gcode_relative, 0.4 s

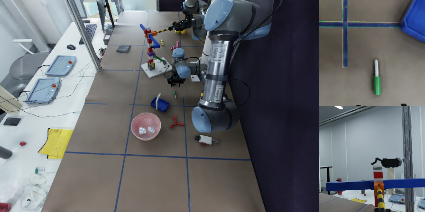R 326 -111 348, 85 52 1, 52 -85 -3, 12. L 278 258 89, 0 -2 -100, 100 4 0, 57. Camera 360 1117 1016, 3 -58 -82, -100 -4 -2

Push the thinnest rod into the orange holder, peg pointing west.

T1 G91 G1 X0.0 Y0.0 Z0.0 A0.0 B0.0 C0.0 S0.0
T2 G91 G1 X-1.5 Y3.0 Z-2.0 A1.0 B0.0 C0.0 S57.3
